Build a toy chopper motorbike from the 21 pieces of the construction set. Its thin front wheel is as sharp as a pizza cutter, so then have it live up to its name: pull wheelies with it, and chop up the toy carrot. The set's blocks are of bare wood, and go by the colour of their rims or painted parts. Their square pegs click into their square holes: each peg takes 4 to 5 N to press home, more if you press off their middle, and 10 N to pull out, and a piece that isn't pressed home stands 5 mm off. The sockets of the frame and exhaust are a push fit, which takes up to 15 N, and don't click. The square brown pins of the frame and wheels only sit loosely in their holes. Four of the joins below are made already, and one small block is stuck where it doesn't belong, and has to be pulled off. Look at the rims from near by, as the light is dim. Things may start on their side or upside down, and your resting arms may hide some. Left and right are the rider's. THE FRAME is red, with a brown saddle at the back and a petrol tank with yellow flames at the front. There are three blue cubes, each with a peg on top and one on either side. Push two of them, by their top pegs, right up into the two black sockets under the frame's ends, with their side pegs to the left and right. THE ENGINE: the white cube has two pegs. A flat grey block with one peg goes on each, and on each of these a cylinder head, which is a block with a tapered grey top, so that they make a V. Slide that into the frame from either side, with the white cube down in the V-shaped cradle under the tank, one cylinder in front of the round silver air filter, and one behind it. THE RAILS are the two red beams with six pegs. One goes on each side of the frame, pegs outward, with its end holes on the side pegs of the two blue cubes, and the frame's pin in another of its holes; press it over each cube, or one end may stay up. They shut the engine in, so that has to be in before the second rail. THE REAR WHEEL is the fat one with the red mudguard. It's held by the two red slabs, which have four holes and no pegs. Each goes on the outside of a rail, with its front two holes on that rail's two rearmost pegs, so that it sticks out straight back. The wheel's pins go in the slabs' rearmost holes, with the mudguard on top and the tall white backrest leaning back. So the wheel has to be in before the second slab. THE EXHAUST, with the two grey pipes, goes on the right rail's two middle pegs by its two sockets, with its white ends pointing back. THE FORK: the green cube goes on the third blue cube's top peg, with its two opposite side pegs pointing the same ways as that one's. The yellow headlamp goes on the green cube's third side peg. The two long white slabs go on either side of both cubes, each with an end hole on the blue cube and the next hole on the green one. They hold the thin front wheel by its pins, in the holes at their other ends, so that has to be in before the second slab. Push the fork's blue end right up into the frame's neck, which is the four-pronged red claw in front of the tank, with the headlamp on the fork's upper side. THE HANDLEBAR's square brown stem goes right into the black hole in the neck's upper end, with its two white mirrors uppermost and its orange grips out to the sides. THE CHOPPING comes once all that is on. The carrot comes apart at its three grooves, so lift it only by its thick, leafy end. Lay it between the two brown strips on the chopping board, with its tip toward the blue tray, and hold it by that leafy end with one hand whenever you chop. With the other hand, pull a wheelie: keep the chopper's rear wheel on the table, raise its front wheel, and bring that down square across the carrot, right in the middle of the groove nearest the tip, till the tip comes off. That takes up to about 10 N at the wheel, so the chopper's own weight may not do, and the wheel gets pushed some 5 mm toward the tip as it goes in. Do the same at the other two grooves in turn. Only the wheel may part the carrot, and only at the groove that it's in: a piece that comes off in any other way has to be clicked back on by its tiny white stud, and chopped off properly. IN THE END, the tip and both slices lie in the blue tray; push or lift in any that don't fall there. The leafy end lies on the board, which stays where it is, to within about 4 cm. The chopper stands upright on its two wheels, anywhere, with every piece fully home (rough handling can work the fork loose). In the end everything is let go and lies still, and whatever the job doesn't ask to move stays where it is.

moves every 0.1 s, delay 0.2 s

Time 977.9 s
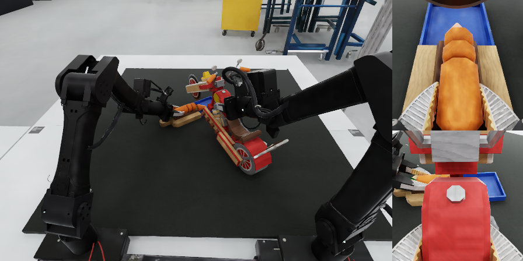C541 R524601399457542580588499548042 L484634433576546547554498416034

R497478503508499504490 L502490504504501499490
R497480502507499504490 L502488505504501499490
R498483502506499503490 L504486505505501498490
R498485501506499503490 L505486507505501498490
R498487501505499502490 L507486509505501498490
R498487501505499502490 L508486510505501498490
R498487501505499502490 L510486511505501498490
R498487501505499502490 L512485513505501498490
R498487501505499503490 L513485513505501498490
R498487501505499502490 L513486512504500499490
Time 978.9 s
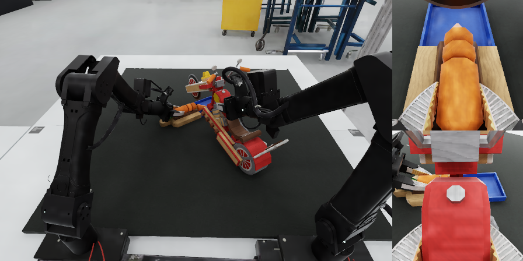C541 R524601399457542580588499548042 L484634433576545547553498415034

R498488501504499502490 L513487511504500499490
R499489500504499502490 L510489510503500499490
R499489501504499502490 L508492509502499499490
R499489501504499502490 L506494508501499500490
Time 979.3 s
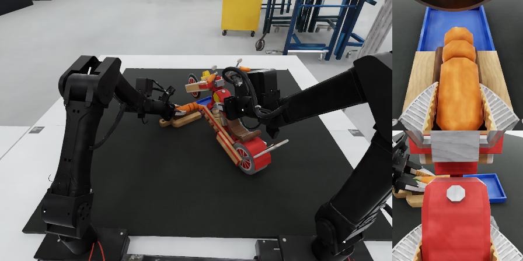C541 R524601399456541580587499548042 L486634434577545546552498415034

R499489501504499502490 L505497507500498500490
R499489501504499502490 L505498506
R499489501504500502490 L504500505
R499489501504500502490 L504500505
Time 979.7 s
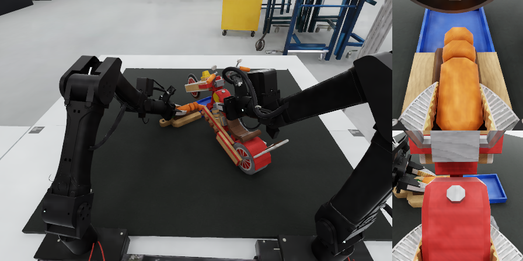C541 R523601399456541580587499549042 L486634434577545546552498415034

R500489501504500502490 L504500505
R500489501504500502490 L504500505
R500489501503500502490 L504500505
R500489501503500502490 L504500505
R500489501503500502490 L504499504
R500489501503500502490 L503499503
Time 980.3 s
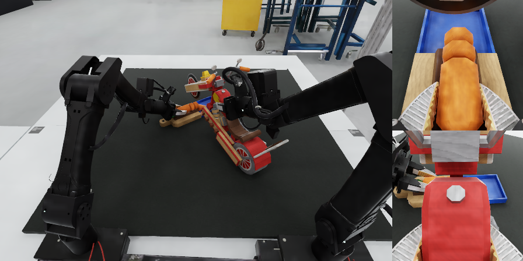C541 R523601399456541580587499549042 L487634434577545546553497415034

R500489501503500502490 L502499502
R500489501503500502490 L502499502
R500489501503500502490 L502499502
R499490501503500502490 L502499502
R499490502503500502490 L501499502
